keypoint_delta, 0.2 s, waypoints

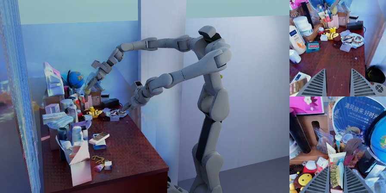R -428 681 2054, -68 71 -17, -24 -1 97, 30. L -101 672 1621, -45 64 62, 84 6 54, 54. Camera 853, 0 34 94, 100 0 0

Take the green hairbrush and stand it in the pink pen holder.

R499503499497498506501498492 L500500500504500503496500497
